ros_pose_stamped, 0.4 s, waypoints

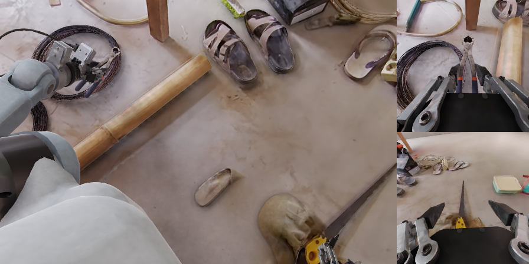R 418 -209 229, 81 12 -58, 14 -99 0, 101. L 210 617 122, 58 20 -79, 34 -94 1, 36. Camera 118 12 1202, 18 23 -96, 80 -60 0
right_pose: {position: {x: 0.4178, y: -0.2094, z: 0.2287}, orientation: {x: -0.886, y: -0.062, z: -0.459, w: 0.034}}
right_gripper: {position: 0.1014}
left_pose: {position: {x: 0.2098, y: 0.6165, z: 0.1219}, orientation: {x: -0.933, y: -0.163, z: -0.317, w: 0.052}}
left_gripper: {position: 0.0359}

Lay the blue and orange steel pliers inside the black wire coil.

left_pose: {position: {x: 0.1735, y: 0.7261, z: 0.1055}, orientation: {x: -0.897, y: -0.299, z: -0.310, w: 0.102}}
left_gripper: {position: 0.0000}
